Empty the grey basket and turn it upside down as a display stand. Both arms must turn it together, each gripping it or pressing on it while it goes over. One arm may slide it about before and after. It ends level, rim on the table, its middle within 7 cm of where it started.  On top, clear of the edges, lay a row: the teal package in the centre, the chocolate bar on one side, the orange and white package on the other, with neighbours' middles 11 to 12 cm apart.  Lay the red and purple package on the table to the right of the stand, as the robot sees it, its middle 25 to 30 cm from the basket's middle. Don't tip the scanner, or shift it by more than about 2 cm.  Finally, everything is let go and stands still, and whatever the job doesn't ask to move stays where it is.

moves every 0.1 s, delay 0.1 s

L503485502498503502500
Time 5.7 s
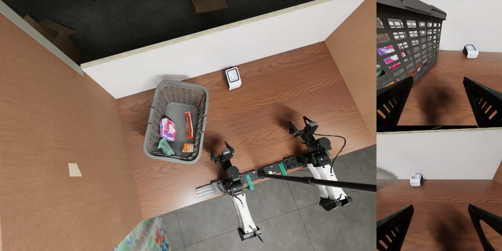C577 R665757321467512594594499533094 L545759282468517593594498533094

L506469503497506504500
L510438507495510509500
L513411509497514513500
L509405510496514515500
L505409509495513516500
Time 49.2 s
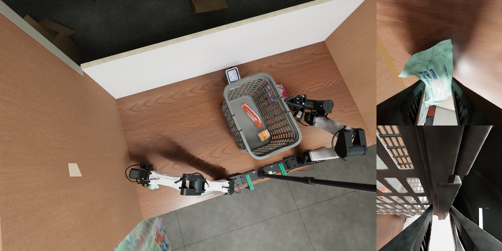C577 R632730338401494510506400499027 L443795227490596476591519537045

hold
R499499498
R499499498
R500499497
R500498498
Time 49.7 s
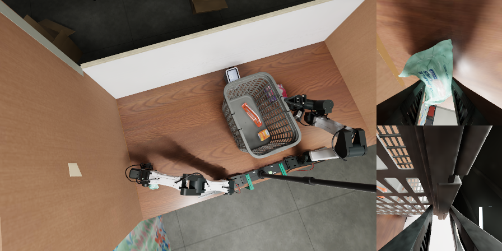C577 R632730339401494511506400500027 L443795227490596476591519537045

R500498497
R500498497
R500498497
R500498498
R500498498
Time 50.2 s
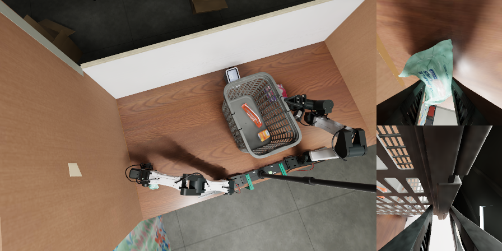C577 R632730339401494511506400501027 L443795227490596476591519537045

R500498498
R500498498
R500498498
R500499499
hold
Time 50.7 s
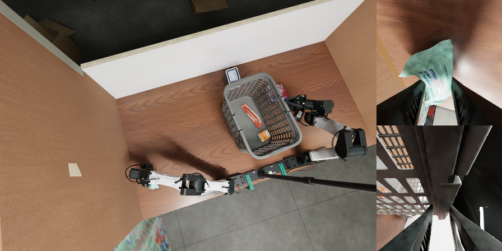C577 R632730338401494510506400500027 L443795227490596476591519537045

hold
hold
R500502501500500500531 L499500500500500500532
R500503501500500500531 L500500500500500500532
R499505500500499500524 L499496500500500501526
R499509497502497498500 L499492501
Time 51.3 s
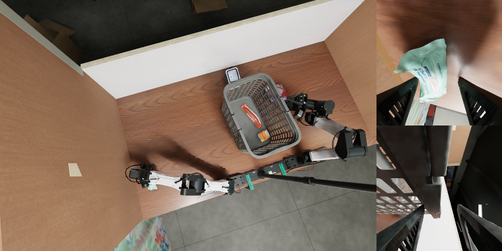C577 R633728339401492513508400501057 L443795227490596476591519537075

R499511498502497498500 L499478501
R499512498502497498500 L498464501
R508513497502499497500 L493453505500500504500
R518514497501502497500 L491448509501500506500
R522514501501503497500 L502443523501501507500
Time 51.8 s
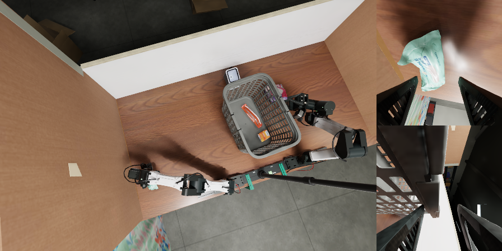C577 R634727339401491514509400500057 L446789227496597475592514537076

R521511504501502498500 L513439535501501507500
R508511514 L528431554502501508500
R496514525496496497500 L535424566503500511500
R489512534497494497500 L542424569504498513500
R486507535501494498500 L548431568505497513500
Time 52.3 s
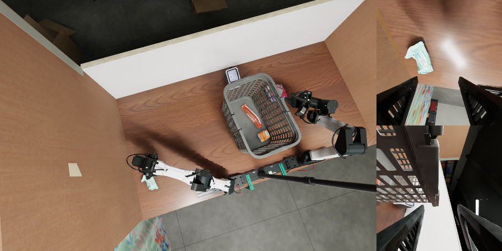C577 R639728347403491520509400500057 L458768243495597475594513531076

R485508531501494498500 L553439565508497514496
R486510528499495498500 L557444563510497514500
R491510518500496498500 L562446561513498513500
R494510509501497498500 L565447560515498513500
R497511503500497498500 L568449557518499512500
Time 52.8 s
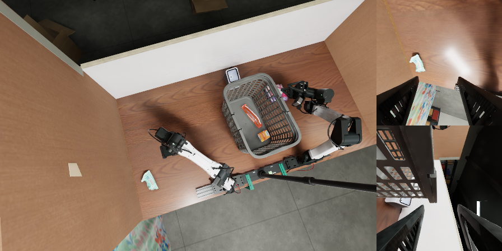C577 R635727358402491517509400499057 L480745271478596485593526528073

R497511502500497498500 L571451555521499511500
R497511502500497498500 L574452552524500508500
R497511502500497498500 L576453550527501506500
R497510500500497498500 L578455548529502503500
R498507499501497498500 L580455546530502500500
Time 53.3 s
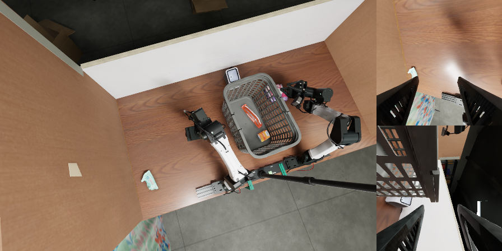C577 R634728359402491517509400500057 L510727295465593513592531526073

R499504498501497499500 L584459542529503495495
R499502498 L585461541529504492495
R500501498 L588464540529504489500
L590465537527504486500
L589476531522503484500
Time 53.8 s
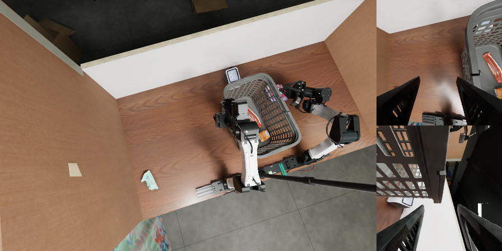C577 R634730359401492514508400499057 L542716313472585544595520522069

L587484529518502483500
L576498524511500483500
L566513521505498485500
L555533519498495487495
L550547516493493488495
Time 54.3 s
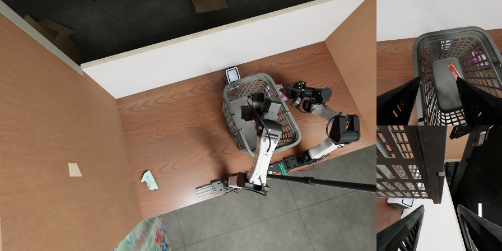C577 R634730358401492514508400500057 L579712326493577564599497515067

L546566514489490490500
L544577513487488491500
L543588511486488494500
L541591510487487495500
L535587508489489497500
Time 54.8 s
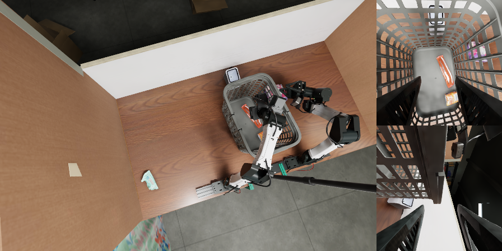C577 R634729358401492514508400500057 L596738331497586552597490522064

L530582507492490499500
L518564505495492500500
L510550503498494500500
L503527502500495501500
L501512501500497501500
